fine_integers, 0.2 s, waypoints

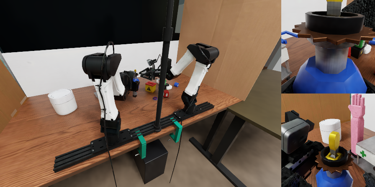R 287 -44 238, 29 96 -3, 95 -29 -9, 65. L 298 -2 183, 66 -75 -11, -75 -66 0, 54. Camera -386 284 528, 77 -37 -51, -43 -90 0
28673,-4433,23804,-14789,-9943,-13405,6535,29822,-180,18315,18229,-8175,16344,5407

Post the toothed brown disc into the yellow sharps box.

29054,-4313,23997,-14944,-9764,-13681,6588,29855,-211,18376,18187,-8172,16285,4140
